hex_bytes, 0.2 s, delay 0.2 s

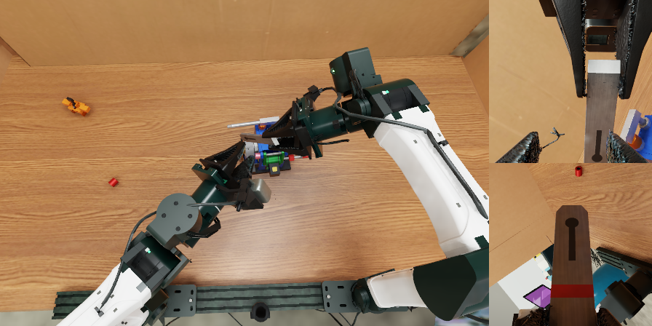R 56 495 244, -87 48 -6, 46 78 -42, 22. L 3 483 209, 57 5 82, 48 79 -39, 33. Camera 785, 1 93 37, 100 -1 0

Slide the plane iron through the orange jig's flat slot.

800800800800800800FFF8008017FC7F57F6804A1D
